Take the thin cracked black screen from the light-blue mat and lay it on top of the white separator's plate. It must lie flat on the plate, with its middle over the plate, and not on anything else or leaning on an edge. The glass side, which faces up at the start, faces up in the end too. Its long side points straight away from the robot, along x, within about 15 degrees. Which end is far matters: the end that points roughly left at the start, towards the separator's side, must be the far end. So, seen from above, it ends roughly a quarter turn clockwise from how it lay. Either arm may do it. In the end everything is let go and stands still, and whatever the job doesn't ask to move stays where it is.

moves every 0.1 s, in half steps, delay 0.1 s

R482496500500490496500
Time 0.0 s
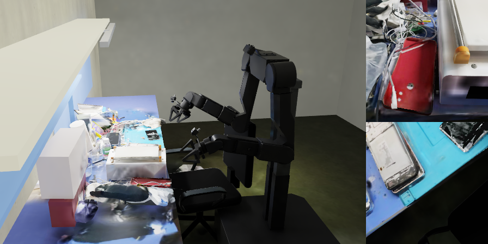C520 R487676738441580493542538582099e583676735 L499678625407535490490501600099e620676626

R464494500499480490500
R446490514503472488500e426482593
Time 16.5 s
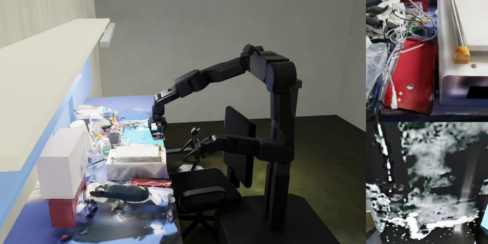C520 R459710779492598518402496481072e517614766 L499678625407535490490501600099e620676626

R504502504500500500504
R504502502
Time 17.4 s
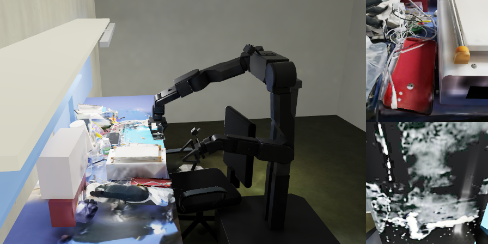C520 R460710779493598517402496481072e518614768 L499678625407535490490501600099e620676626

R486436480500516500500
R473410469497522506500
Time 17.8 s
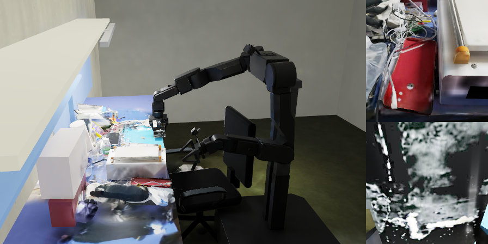C520 R462703777500598521400501497072e519611773 L499678625407535490490501600099e620676626

R471408416493532507500
R478420417493534507500
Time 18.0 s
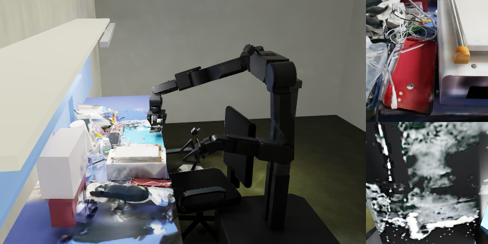C520 R460693770501598521400499510072e520610777 L499678625407535490490501600099e620676626

R494440423495534506500
R499444417496530504500
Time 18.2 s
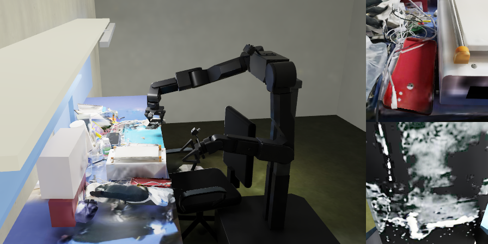C520 R460686763504598521403499524072e522613779 L499678625407535490490501600099e620676626

R497442417495528506500
R491442415495526508500
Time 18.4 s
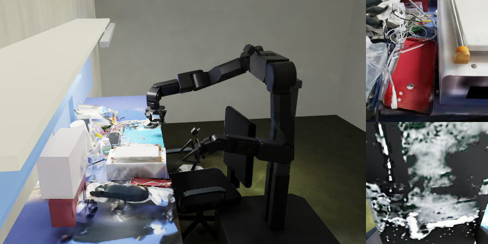C520 R461683757508598519408500538072e523616779 L499678625407535490490501600099e620676626

R493452431497512508500
R491450453507510507500
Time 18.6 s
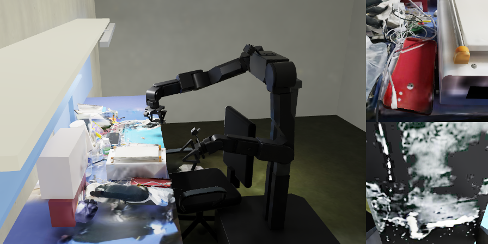C520 R462681748510598515412501547072e522615779 L499678625407535490490501600099e620676626

R490442445499524508500e477434490
R489446449503516508500
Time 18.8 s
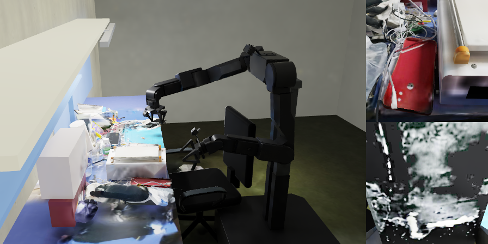C520 R463679743511598514417502555072e521611778 L499678625407535490490501600099e620676626

R496450439501514508500
R500456426497522506500
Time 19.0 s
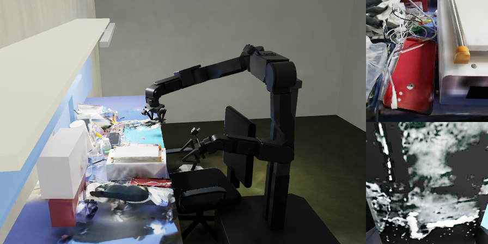C520 R463676739511598514422500562072e519607777 L499678625407535490490501600099e620676626

R500454424497514506500e479456470
R495450413497512510500
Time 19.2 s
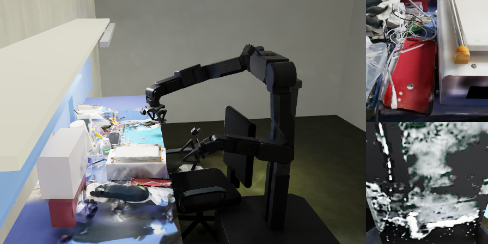C520 R464674735512599512429500570072e518605776 L499678625407535490490501600099e620676626

R498452407497514510500
R504458404495512510500
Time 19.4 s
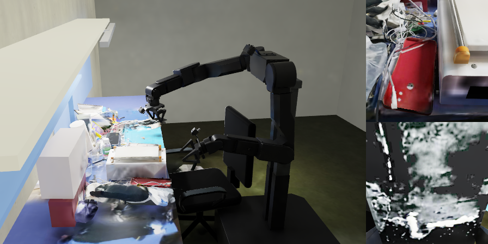C520 R464672729511599511435499576072e517603774 L499678625407535490490501600099e620676626

R504458402493512509500e480468456
R504456400491514511500e481462454
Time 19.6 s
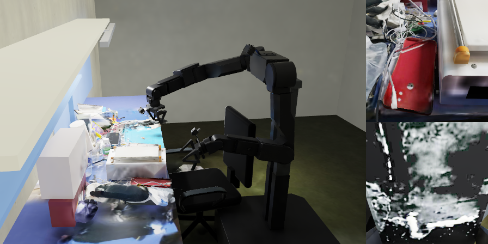C520 R466671722511599509442499581072e516603770 L499678625407535490490501600099e620676626

R499454409497514514500
R506462402493512513500
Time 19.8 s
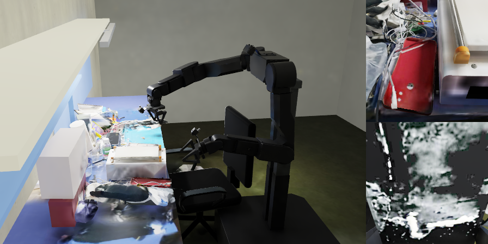C520 R466668715508599506449499586072e515601767 L499678625407535490490501600099e620676626

R508468400492512515500
R509468398492512515500e486472442
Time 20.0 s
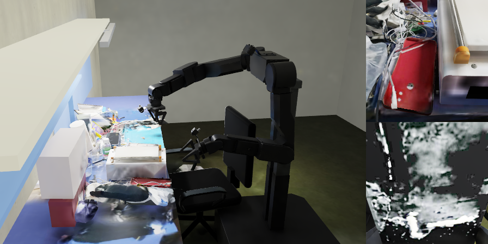C520 R466667708505600504456498590072e514600763 L499678625407535490490501600099e620676626

R507468396490510519500e486468440
R506466404496508522500
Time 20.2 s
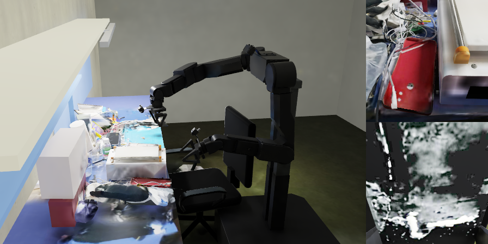C520 R467667700501600500463500593072e513600759 L499678625407535490490501600099e620676626

R506466408494508521500
R508472404492508523500
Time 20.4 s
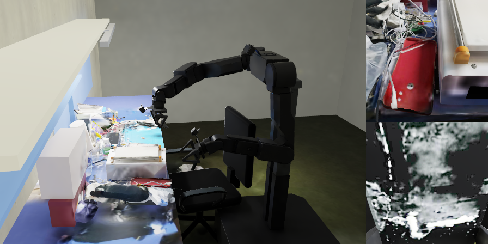C520 R468666693494600500469498595072e512599754 L499678625407535490490501600099e620676626

R508476400489508527500
R513484411492502521500
